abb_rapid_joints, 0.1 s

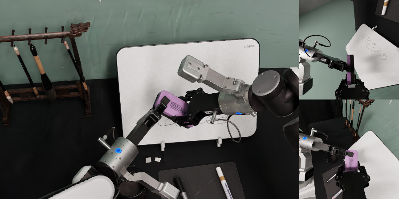R joints 68 35 -53 -79 28 49 54, 556 -52 268, 29 66 -69, 93 -37 4, 48. L joints -57 39 78 -100 54 23 -9, 566 -7 275, 81 -58 -7, 20 39 -90, 25. Camera 88 37 1096, 51 -2 -86, -3 -100 0
T_ROB_R: MoveAbsJ [68.1,35.0,-53.2,-79.4,27.6,49.0,54.0], vmax, fine, tool0;
T_ROB_R: g_MoveTo 47.9;
T_ROB_L: MoveAbsJ [-56.7,39.5,77.9,-99.5,54.1,23.1,-9.0], vmax, fine, tool0;
T_ROB_L: g_MoveTo 24.9;

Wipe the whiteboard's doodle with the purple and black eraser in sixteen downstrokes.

T_ROB_R: MoveAbsJ [68.2,34.9,-53.3,-79.3,27.6,49.1,54.0], vmax, fine, tool0;
T_ROB_R: g_MoveTo 3.6;
T_ROB_L: MoveAbsJ [-56.7,39.4,77.9,-99.7,54.2,23.3,-9.2], vmax, fine, tool0;
T_ROB_L: g_MoveTo 50.6;
